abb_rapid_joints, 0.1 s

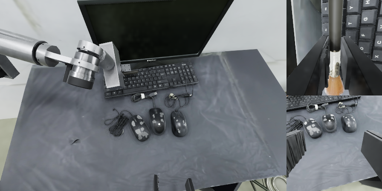R joints 50 41 -35 -92 69 18 43, 538 -150 171, 52 59 -62, 75 -66 0, 72. L joints -19 73 -15 -45 -53 88 -27, 634 261 61, 31 27 -91, -37 -85 -38, 13. Camera 503 -50 555, 28 32 -91, 81 -59 4
T_ROB_R: MoveAbsJ [49.5,41.4,-34.6,-92.4,68.8,18.1,43.1], vmax, fine, tool0;
T_ROB_R: g_MoveTo 72.0;
T_ROB_L: MoveAbsJ [-18.7,72.7,-15.4,-44.8,-52.8,87.6,-26.6], vmax, fine, tool0;
T_ROB_L: g_MoveTo 12.6;

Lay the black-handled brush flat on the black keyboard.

T_ROB_R: MoveAbsJ [50.3,41.6,-36.0,-91.9,71.4,17.1,40.9], vmax, fine, tool0;
T_ROB_R: g_MoveTo 71.9;
T_ROB_L: MoveAbsJ [-18.3,72.9,-15.2,-44.5,-52.6,87.0,-26.8], vmax, fine, tool0;
T_ROB_L: g_MoveTo 8.3;
